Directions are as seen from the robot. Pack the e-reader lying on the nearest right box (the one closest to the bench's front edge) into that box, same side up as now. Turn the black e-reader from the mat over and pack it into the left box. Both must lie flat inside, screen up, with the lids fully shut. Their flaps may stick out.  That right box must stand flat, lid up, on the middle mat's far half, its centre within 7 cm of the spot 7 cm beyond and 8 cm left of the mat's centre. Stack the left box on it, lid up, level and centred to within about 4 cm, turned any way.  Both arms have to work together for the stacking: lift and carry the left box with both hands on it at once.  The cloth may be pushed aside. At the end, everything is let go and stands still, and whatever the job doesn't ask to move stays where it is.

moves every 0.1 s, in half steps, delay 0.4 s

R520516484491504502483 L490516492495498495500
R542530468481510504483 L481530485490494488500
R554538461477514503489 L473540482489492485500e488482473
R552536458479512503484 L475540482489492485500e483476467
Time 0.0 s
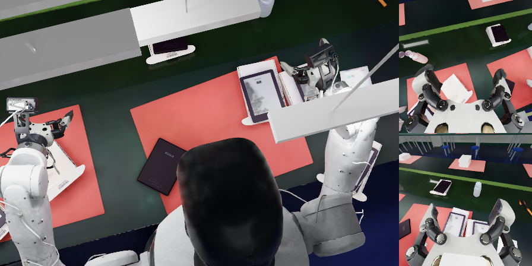C578 R571819380451524584587503550121e593848262 L404816337500557582600499500120e409825221

R552538458479512503486 L472542479489492487500
R554538461479512503491 L474540480489492487500
R552538460479512503489e534486458 L474540480489492487500e488482479
R554538459477514503490e543480454 L476540480489492485500e483474476
R554540459477512501494 L472540479489492487500
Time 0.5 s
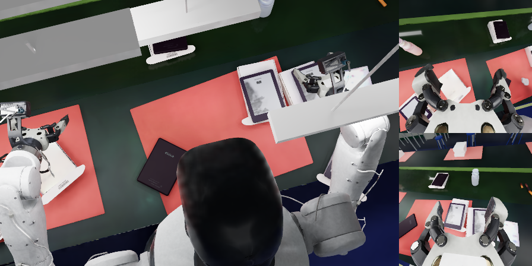C578 R581826373457536583590513541096e595847256 L399823334503563578599489505120e408823217

R552538458477512503500 L472540479489492487500
R552538458477512503500e540474458 L473540482489494485500
R554538459479512503500e552466452 L475540482489494485500e485476486
R557542457477512501500 L473538482489492485500e481470485
R557542457477512503500 L472542477486492489500
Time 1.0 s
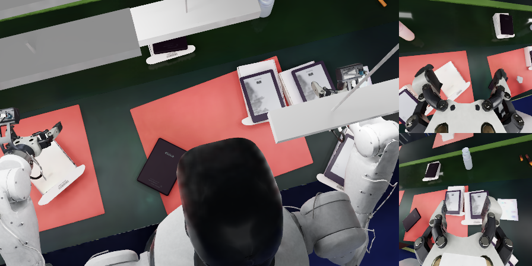C578 R593836363464550579593523528082e601844247 L393833329506569572597478513120e406819213

R552538460477512503500e541464464 L476542478487492487500
R554538461477514503500e550456460 L476540480489492485500
R555542455475512501500 L475540482489492485500e485478495
R555540457477512503500 L475538482489494485500e480472496
R552538458478512505500e537458473 L472542477486494489500
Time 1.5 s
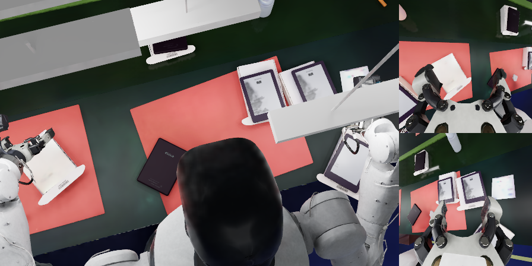C578 R606845353469563571594531513082e608838239 L387842324511574566592468521120e404816211

R554538459476512505500e543448471 L474544478487492487500
R557540455475512501500 L477538483489494485500
R555538457477512503500 L477536485491494486500e484480507
R552538458477512503500e535454483 L475536484489492487500e482476506
R552538458477512503500e543444483 L472540479486492489500
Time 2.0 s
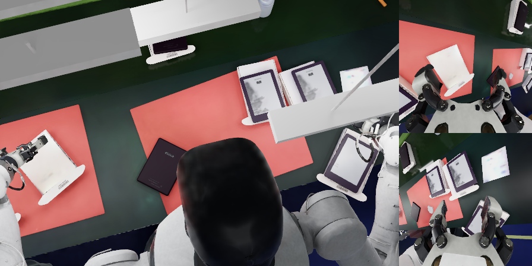C578 R618854343473575561593536496082e617830232 L381852320517579559586459530120e401812211

R553540455475512503500 L477542483490494488500
R553540456477512503500 L479542485492494488500
R547536463481510504500e530456496 L484540488492494490500e489488514
R532522476487508503500e532450495 L491528494495496493500e488482508
R523528479490504500500 L489524493495498497500
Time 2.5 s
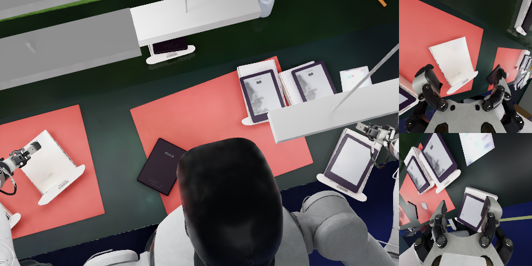C578 R631864333476585547591537479082e625819228 L376861315524582552578452539120e398809213

R516532485492502498500 L493526494
R513532489494502501500e514478503 L495524497498500498500
R510524492496502501500e516474502 L497520497499498496500
R509522488 L496516499
R506518491496500501500 L498512500e493490505
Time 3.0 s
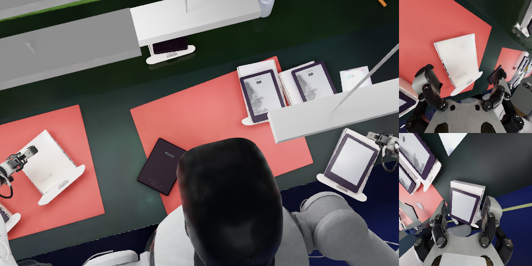C578 R640872326477590537588536469082e630812228 L372869313527583549574449545120e397808216

R505516495 L498512500498500498500e491488504
R505514497496502499500 L495512495
R505512497e512484503 L497510497
R504512499e511482505 L498508500498500498500
R504510493 L500506500
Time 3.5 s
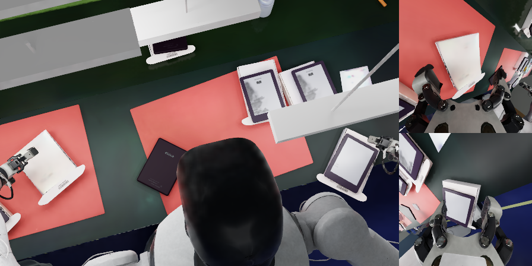C578 R642877324477591535587535466082e632809228 L372874312529582549572448546120e397808217

R501506496
hold
hold
hold
hold
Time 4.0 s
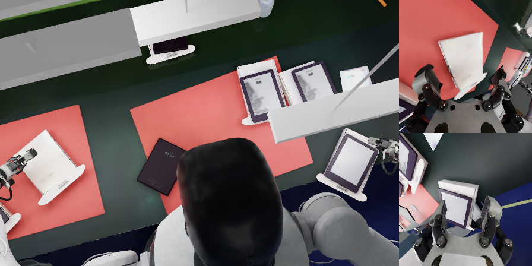C578 R643880324478591534587534465082e634807229 L371875312530583548571448546120e397808219

R487506501505498513526 L503530503
R477514503512494527526 L507560506
R484514500509498523517 L509552504
R485530501505500513515 L514536511500498500500
R478546507507498514512 L516532520
R471542512504498509508 L536526524500504500500
R468524515 L541510530500508498500
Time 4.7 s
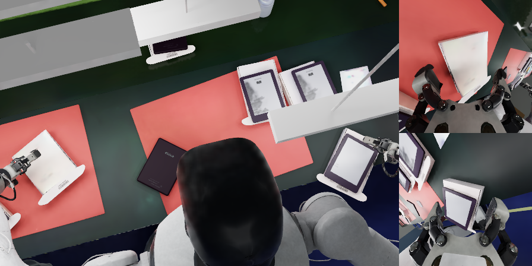C578 R640881324467587537584545469106e633809229 L372883312530583547572448546120e398811221

R465508521500486500500 L548498533500512498500
R464502523500474500500 L552498532500516500500
R466498523500468500500 L555498531502518500500
R465500521500468500500 L557498531502516500500
R463500520500468500500 L557498529500516500500
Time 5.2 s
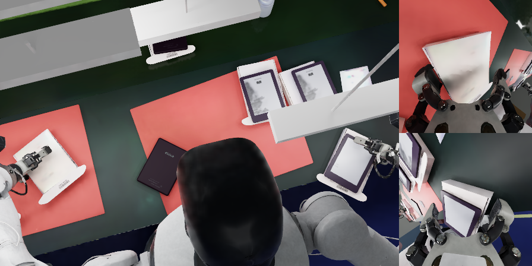C578 R634889326460583539581552473119e632813232 L378889317531583546573448544120e400815224

R461500518500468502500 L559496528500518498500
R462498514500468502500 L558496525500518498500
R462500512500468500500 L556498523502518500500
R461500510500468500500e521476546 L559498521502516500500
R459500509500468500500e520472548 L560498517500516500500
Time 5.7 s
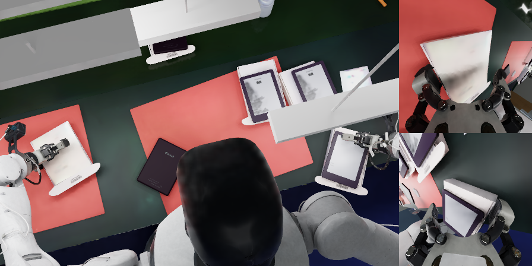C578 R625889331451583527585552496119e637812242 L392889324537583541579448534121e401817229

R462500504498470500500 L556498515500516500500
R463502500498470500500 L552498516500514498500
R463500500500470500500 L548498513500514498500e497496514
R463500500500472500500 L547496510502514500500e495492513
R493470505500484500500e513468525 L514472501500508502500
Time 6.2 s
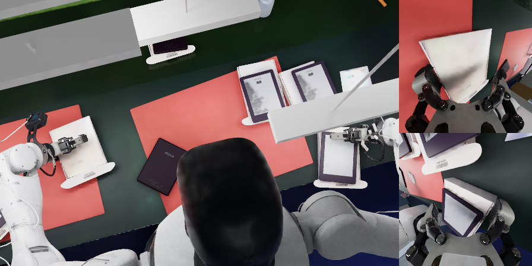C578 R616889334445583512583552520120e641808253 L405889328543583536583448522121e403819233

R519444508e514460509 L485448495
R525418508 L476420499
R516404503 L487404501
R505436505 L497436503e477468491
R502480502e505486497 L497476503e486480497
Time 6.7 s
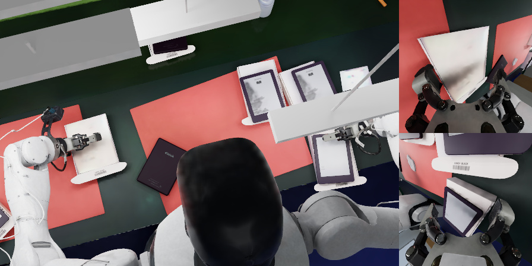C578 R610885334443582501577553536120e643804261 L414886330547583531584447514121e402818236

Re504488501
hold
hold
hold
hold
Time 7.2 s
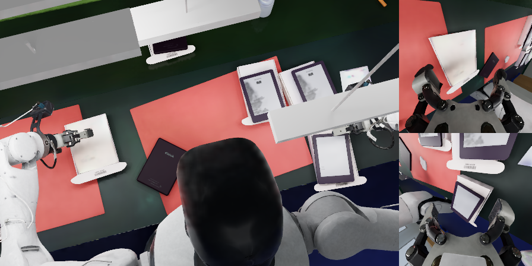C578 R613872335443582501577553536120e645799259 L412872330546583531584448514121e398812234

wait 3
L531502499504510501474
L561504495508520502474
L576508490509524504483
L576506490507524504483
L578502491508526502486e498496502
L577500493508524502491e497496503
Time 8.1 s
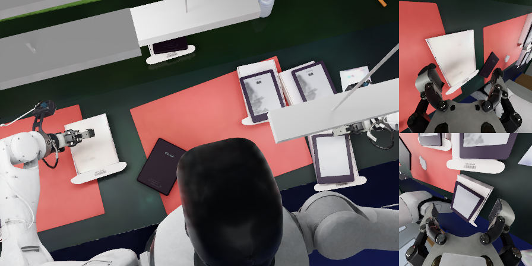C578 R613871335444583501577552536120e645799259 L415872330547583531585448509105e398812233

L574500492509524504500
L575498494509524504500
L576498492508524502500
L575502494508524502500
L575508494510524502500
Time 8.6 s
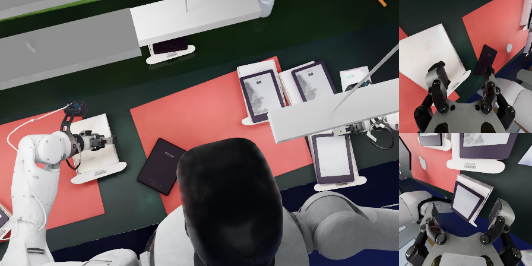C578 R613871335444583501577552536120e645799259 L433872328550582527586451488082e398813233

L579510493510524502500
L577512493508524502500
L575512494508524502500e513512523
L566512496508522502500e511510523
L546508496506514501500
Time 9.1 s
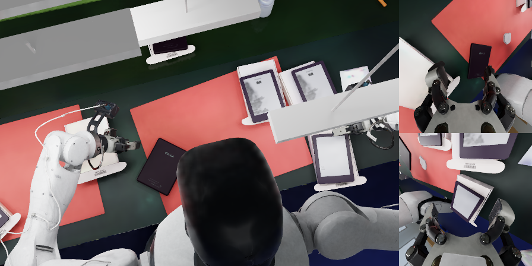C578 R613871335444583501577552536120e645799259 L451874326553582523583456466082e401816236

L531518497504508501500
L523526499502508500500
L521528497500506500500
L515524499502504500500
L513518499
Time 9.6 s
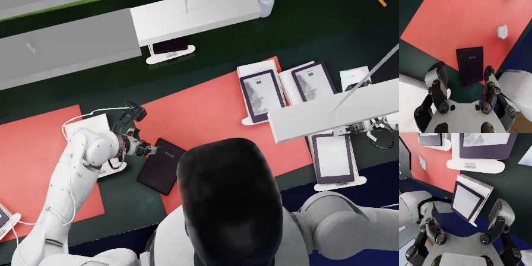C578 R613871335444583501577552536120e645799259 L466877325555582519577460450082e404819240

L511516496500504500500
L511516496
L509514498
L508514500500502500500
L509514498
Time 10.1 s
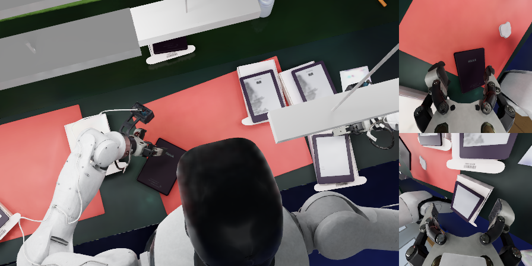C578 R613871335444583501577552536120e645799259 L469882325555582518575461446082e406822241

L507510497
L502504498
hold
hold
hold
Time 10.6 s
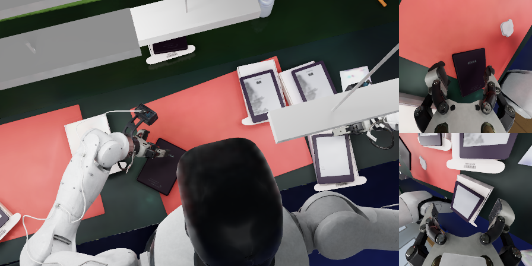C578 R613871335444583501577552536120e645799259 L471884325555582517574462445082e408823242

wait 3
L502524500
L502550500
L510544490
L518524485
L526508483500504500500
L533502481
L539500472500510500500
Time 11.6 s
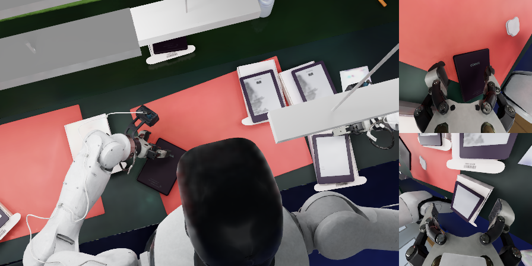C578 R613871335444583501577552536120e645799259 L472890325555582518574462445082e409824242

L543500464500514500500
L544500461500516498500
L544500461498518498500
L542500460498518500500
L540500460500516500500
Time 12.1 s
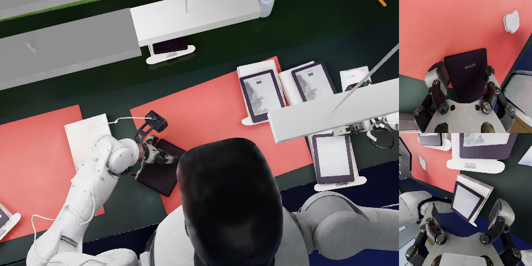C578 R613871335444583501577552536120e645799259 L478892321555582516572463442082e411826241

L538500457500516500500
L539500455498516500500
L537500455498518500500
L537500455498518500500
L533500454500516500500e510510490
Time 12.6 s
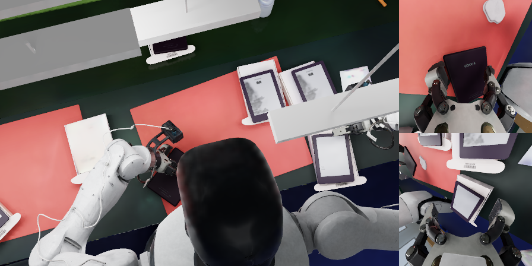C578 R613871335444583501577552536120e645799259 L488892312557582508563463432082e412827240

L533500452500516500500e511512488
L533500452498516498500
L531500454498516500500
L527500455498516500500
L525500454498514500500
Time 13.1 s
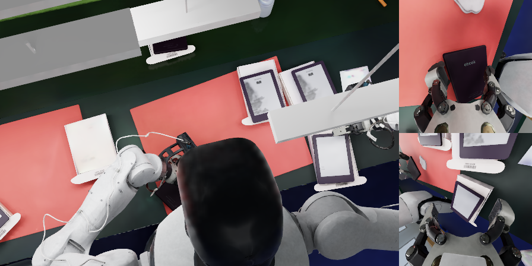C578 R613871335444583501577552536120e645799259 L496892302557582500553463424082e414829240

L522500458500514500500
L522500456498514500500
L501466469495504495500
L477430485494492492500
L462450485492480488494
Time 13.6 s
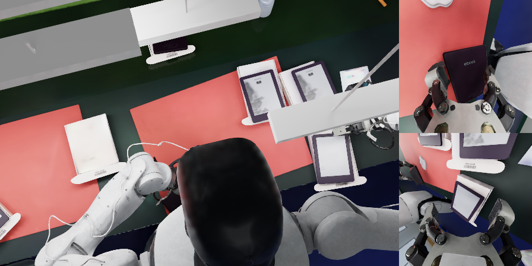C578 R613871335444583501577552536120e645799259 L502892292557582493543463418082e414829238

L468482470488474481494
L467504456482472480493
L468502458484472480500
L468502458484472482494
L469502454484472482500
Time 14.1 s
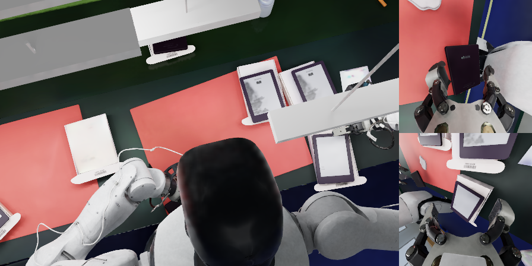C578 R613871335444583501577552536120e645799259 L500883285564576491544454422079e409825232

L467502456484472480494
L467504454482472480500
L467506456482472482494
L467506456482472482500
L467504456482472480494
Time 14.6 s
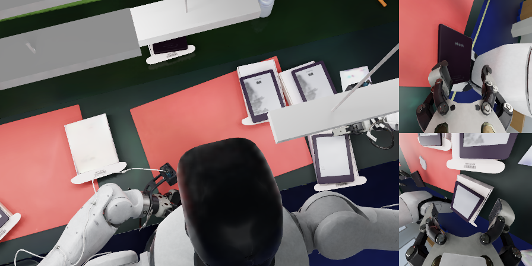C578 R613871335444583501577552536120e645799259 L493883276579561500550435442070e401815216

L467506456482472480500
L467506456484472482494
L467506456484472482500
L467510454482474480494
L469516454482474480500
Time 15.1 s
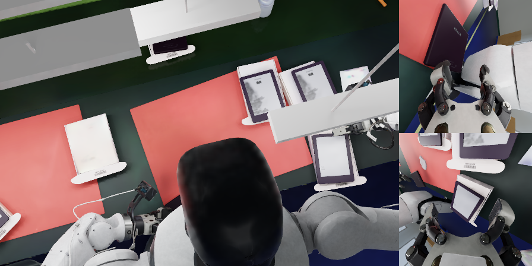C578 R613871335444583501577552536120e645799259 L486882266588545514547419466062e397803207

L482532469488482489500
L495542485493492496500
L503536497
L500528502
L500522502
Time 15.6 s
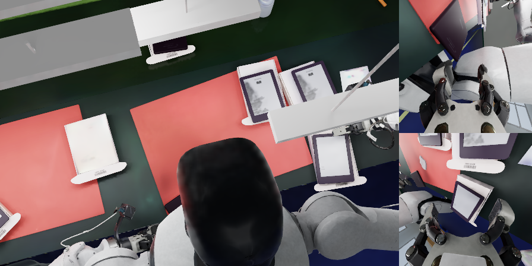C578 R613871335444583501577552536120e645799259 L479884257590532530537408487054e397798203

L500518502500498500500
L500516500
L500514500
L500514502500500498500
L500514502
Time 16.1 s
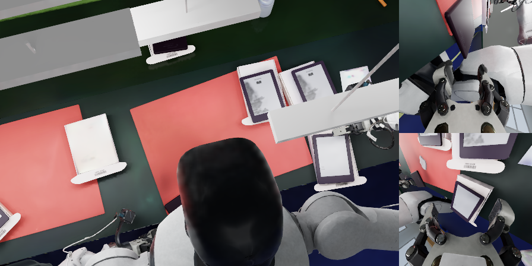C578 R613871335444583501577552536120e645799259 L479892255589532532536407490054e400804201

L499510504
L499504504
hold
hold
hold
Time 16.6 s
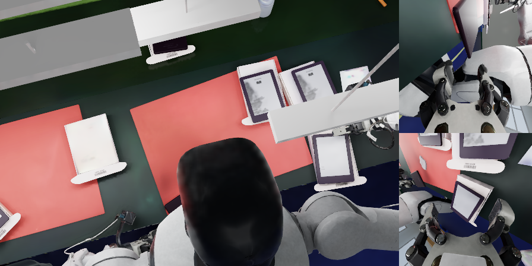C578 R613871335444583501577552536120e645799259 L479895255589531533535407491054e402807200

L528502510
L555504519
L570500524
L566500525
L556498523
L551496520
L528496512500500500473
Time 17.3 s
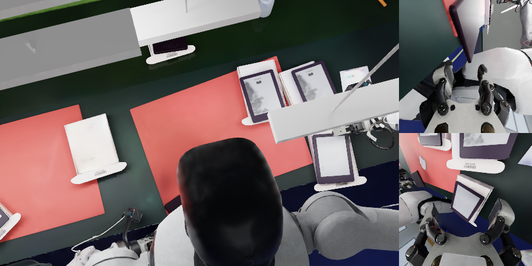C578 R613871335444583501577552536120e645799259 L486897257589531533536407491054e405811200

L511492505500500500473
L500490502500500500460
L500486502500500500470
L500486500500500500483
L498488500500500500489
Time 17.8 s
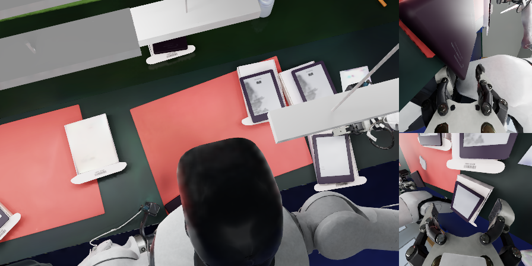C578 R613871335444583501577552536120e645799259 L497897261589531533536407491037e409816200

L498484500500500500490
L496482501500500502490
L490462510
L484442517
L477416532
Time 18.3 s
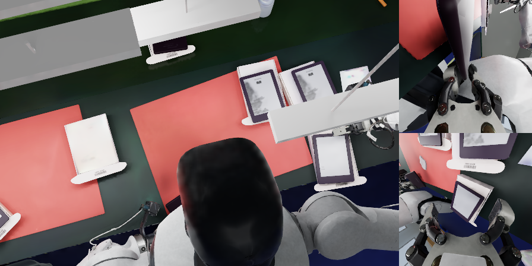C578 R613871335444583501577552536120e645799259 L498893261590530532535407491011e407814200

L477398540
L486432528
L498476508
hold
hold
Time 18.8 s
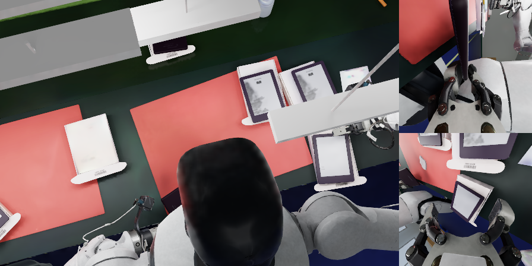C578 R613871335444583501577552536120e645799259 L494880266589532533536407492009e401806201

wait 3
R479494503497506503483 L495488523512500511492
R456486506494510509483 L488480546524498522492
R443484508493512513471 L484470562529498525492
R444484510493512513480e507478514 L486470561529498525492
R444484510493512513474e507474516 L486470562531498525492
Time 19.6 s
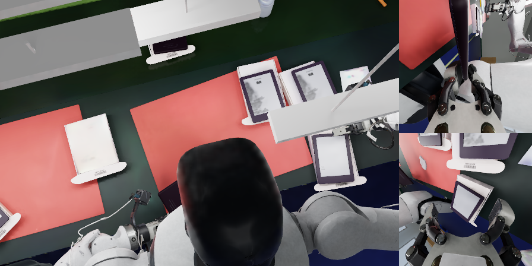C578 R612871335443582501577553535117e645798259 L493874268589533533537408490009e398801203

R448488505492510510483 L486470562529498525492
R446488504492512510476 L484470562529498525492
R443486506492512510484 L484470562531498525492
R443484508493512511482 L486470562531498527492
R444484510493512511489 L486470562529498527492
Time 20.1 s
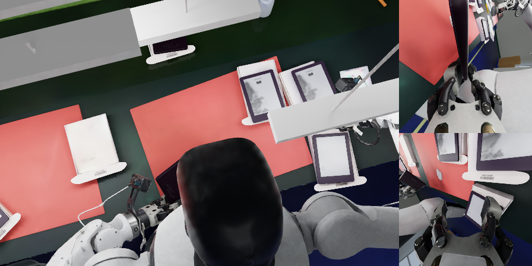C578 R599867338435576503574563523078e646796261 L489869282579543543557424470009e396798205

R445484508493512513485 L488468563529498525492
R445484508493512513489 L486470562529498525492
R445484508493512513493 L489470559527500527492
R443484508493510511500 L487472559526500528492
R443484508492510510500 L489472557526500530492e514534511
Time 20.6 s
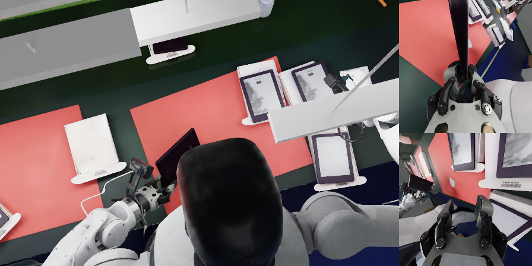C578 R585863340428569506570571510048e646795263 L485864297567549556574450455009e395799207

R443484508492512510500 L490474555524502530492e515536514
R445484508493512511500 L490472553522502530492
R445484508493512513500 L488474555522500531492
R445484508493512513500 L493476550522502531492
R445486508493512511500 L493478548520502531492
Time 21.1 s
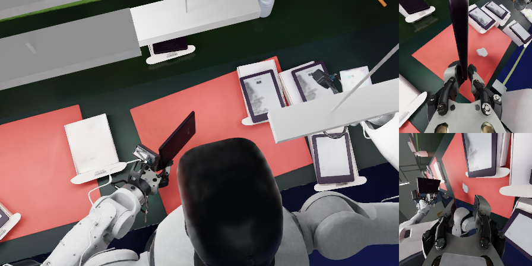C578 R571859342422562510562578497040e646795266 L481859310554551567583483446009e397806210

R445484506492510510500 L492480545517502533492
R445484506492510510500 L492480543517502535492
R445486508493512511500 L493482541514504536492
R445486506493512511500e495468542 L496484538513504536492
R446486504492510510500e494498527 L494486538513502536492
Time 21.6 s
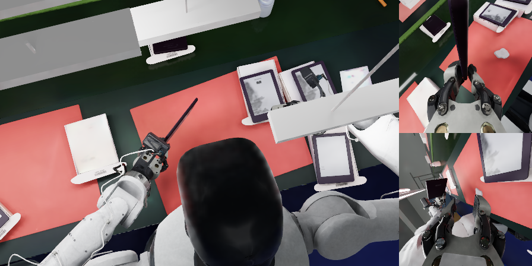C578 R557855345417554516552584485040e646793271 L478855323539553575581518445009e400813217

R445484506493510511500 L494488536511502535492
R440476513495512513500 L494488536509502535492
R437472515495512515500 L496486536508502537492
R440474513495512515500 L496488534510504537492
R442478512495514515500 L496490534510504537492
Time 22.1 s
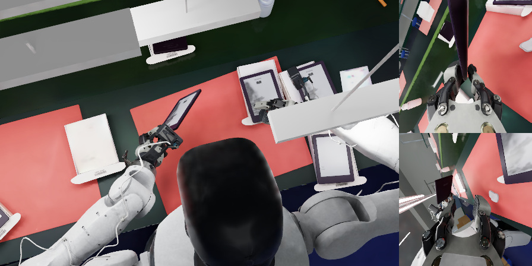C578 R544852347415548521542587474040e644790278 L475852332523555580568550447009e403819227

R443480508493512513500 L493492533508502537492
R441480507493512513500 L495490534508502537492
R445478508495512513500 L495490530507502534492
R452482506493508511500 L496492526506502528492
R462486504494506509500 L497492522505502522492
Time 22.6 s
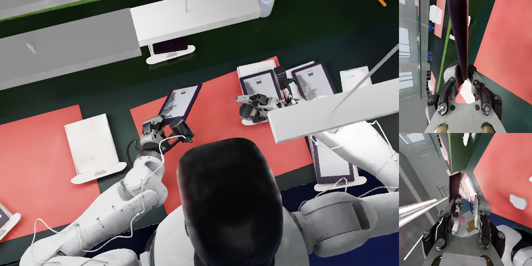C578 R530848350413540529529589464040e639808276 L473850339505554584546573450009e408824238

R479490503499504506500 L497496514503500513492e513510507
R481494502499504504500 L497496512504500511492e514512503
R481494504497504503500 L498498510504500511492
R480492500497502505500 L498498510502500511492
R483494502499502504500 L498498510502500509492
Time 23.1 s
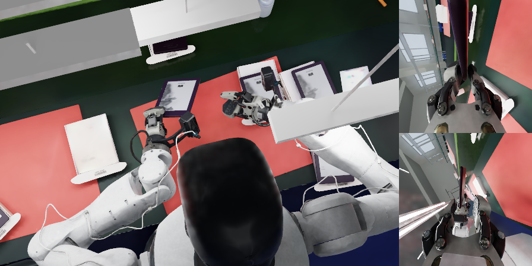C578 R519844352413534534518589458040e633819276 L471848345494550586524585453009e411825246

R485496503497504503500e482522496 L495494511504500509492
R485496503e483522494 L496496509502500509492
R485492503499504504500 L498496510502500509492e515512499
R489494502 L498496510503500507492e515514495
R494496499 L499502504
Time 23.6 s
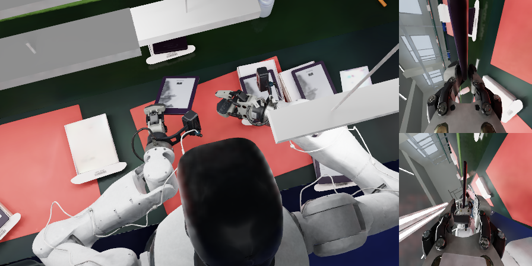C578 R516843352413532536514589456040e630823276 L471847347490547588516588455009e414827248

hold
hold
hold
R473512510
R448524521498500502500
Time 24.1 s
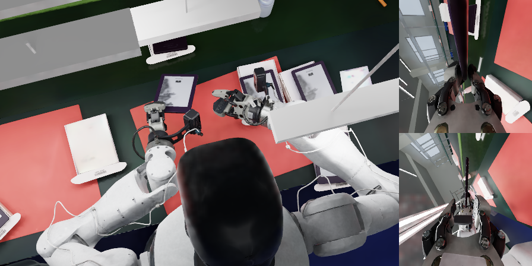C578 R513843353413531538512588455040e627826276 L471847349488546588511589456009e416828248

R445526525
R445524527498500502500
R441526528 Le510510490
R457518519498500502500 Le511512488
R466512515
R467514517
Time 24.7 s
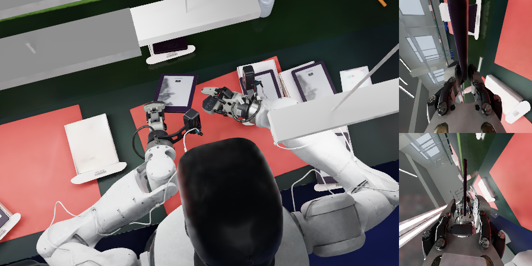C578 R505847356413531538511588454040e619832280 L471847349487545588511589456009e416828248

R477510511498500500460
R493504505498500500460
R500500502500500500473
R500502500500500500492
R500502500500500500492
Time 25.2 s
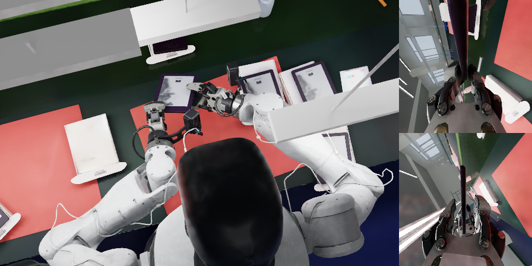C578 R495851360412531537511588453034e610836285 L471847349487545588512589456009e417830246

R500502500500500500492
hold
hold
L500500500500500500527
L500500500500500500527
L500500500500500500522
L502502498500500500505
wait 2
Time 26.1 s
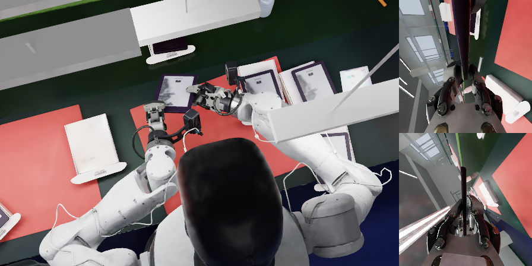C578 R494851361413531537511587453009e609837285 L470847349487545588511589456022e417830246

hold
L504488472
L506474446
L511468433e506514454
L507482459e513518462
L481510477500492484535
L452526485502484472535
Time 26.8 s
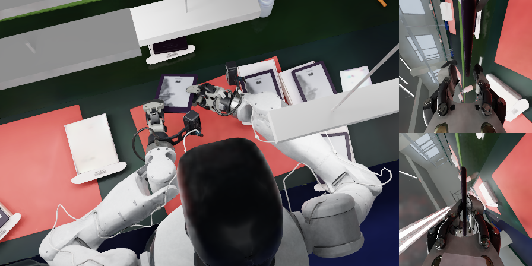C578 R494851361413531537511587453009e609837285 L471845346487545588512589457035e417830245

L435534479503480470540
L433534479503480470534e478484425
L431534476502480472540e478478425
L430534474503480470528
L455522482502488484515
